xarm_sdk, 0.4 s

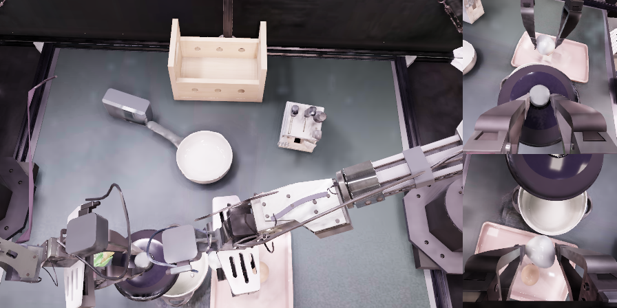R -106 -6 105, -9 31 -95, 97 25 -1, 38. L -118 127 136, 10 -75 -65, -97 -21 9, 24. Camera -248 -18 823, 43 0 -90, 3 -100 2
right.set_servo_cartesian([-105.6, -5.6, 104.8, -179.5, -18.7, 104.4])
right.set_gripper_position(606)
left.set_servo_cartesian([-118.5, 127.0, 135.6, 171.9, -48.9, -71.6])
left.set_gripper_position(383)

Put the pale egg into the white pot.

right.set_servo_cartesian([-106.2, 79.5, 71.9, -180.3, -18.1, 100.7])
right.set_gripper_position(437)
left.set_servo_cartesian([-155.3, 243.1, 129.1, 176.9, -46.4, -91.4])
left.set_gripper_position(207)
